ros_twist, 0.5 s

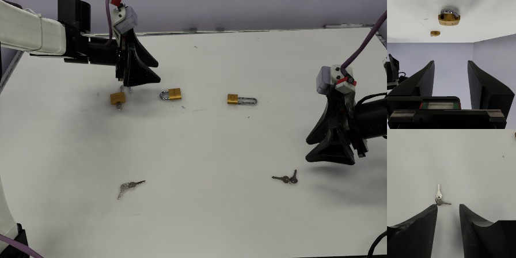R 220 -194 88, 21 79 -57, 96 -27 -2, 34. L 459 116 93, 16 -95 -26, 99 16 1, 54. Camera -106 24 535, 65 0 -76, -2 -100 -2

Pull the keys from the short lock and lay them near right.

right_twist: {linear: {x: 0.020, y: -0.012, z: 0.016}, angular: {x: -0.01, y: -0.06, z: 0.00}}
right_gripper: {position: 0.034}
left_twist: {linear: {x: 0.000, y: 0.000, z: 0.000}, angular: {x: 0.00, y: 0.00, z: 0.00}}
left_gripper: {position: 0.055}
